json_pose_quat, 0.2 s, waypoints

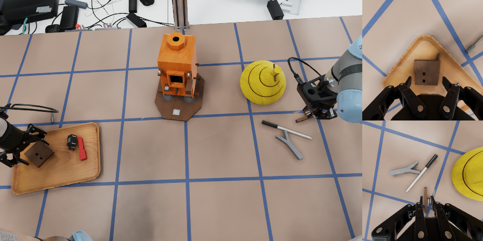R 517 -428 69, 0 0 -100, 96 29 0, 26. L 423 526 27, -10 -13 -99, 77 -63 1, 87. Camera 166 -19 798, 42 4 -91, -3 -100 -5
{"right": {"position": [0.517, -0.428, 0.069], "rotation": [0.002, -0.596, -0.803, 0.001], "gripper": 0.026}, "left": {"position": [0.423, 0.526, 0.027], "rotation": [0.039, 0.901, 0.426, -0.075], "gripper": 0.087}}

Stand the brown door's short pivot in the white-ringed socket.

{"right": {"position": [0.516, -0.427, 0.069], "rotation": [0.006, -0.596, -0.803, 0.004]}, "left": {"position": [0.422, 0.523, 0.013], "rotation": [0.040, 0.901, 0.426, -0.076]}}
